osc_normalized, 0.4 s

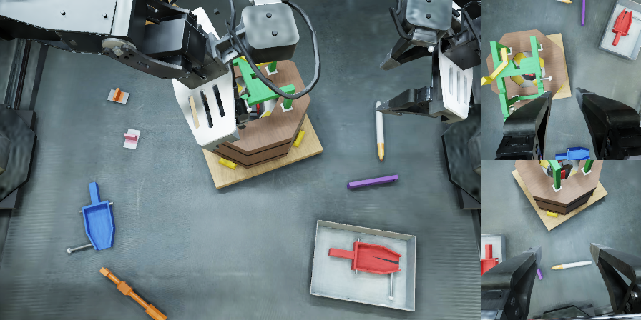R 43 -209 204, 10 57 -81, 99 -17 0, 62. L -11 1 247, 10 -43 -89, -97 -24 1, 29. Camera -247 -8 722, 33 1 -94, 0 -100 0

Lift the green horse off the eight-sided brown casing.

[0.000, 0.000, 0.000, 0.000, 0.000, 0.000, -1.00, 0.077, 0.084, -0.124, -0.008, 0.002, 0.047, 0.05]
